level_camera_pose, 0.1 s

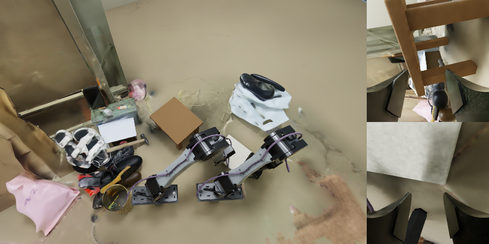R 352 1106 332, -25 95 21, 73 32 -61, 54. L 72 1020 492, -46 18 87, 7 98 -16, 63. Camera 1157, 1 86 51, 100 -1 0
R588776333475595521573532439054 L518755373454518587507598484063

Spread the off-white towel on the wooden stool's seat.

R588776333475595520573532439056 L523746373462531587519595475062
